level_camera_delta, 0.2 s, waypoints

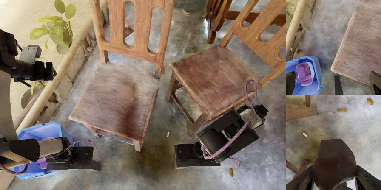R 415 824 231, 7 100 4, 53 0 -85, 48. L -408 552 395, -2 88 48, 100 0 5, 90. Camera 1367, 0 88 47, 100 0 0

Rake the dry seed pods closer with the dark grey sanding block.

R535530489502515495457 L500500500
